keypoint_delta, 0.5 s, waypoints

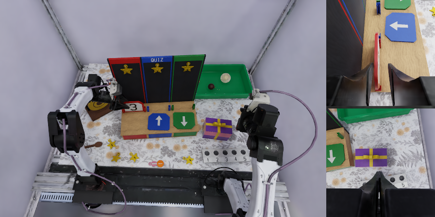R 325 696 362, 11 57 81, 99 0 -14, 0. L -177 833 518, 93 35 6, 6 2 -100, 28. Camera 999, 0 86 51, 100 -1 0

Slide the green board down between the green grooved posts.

L500495501500501498500498507
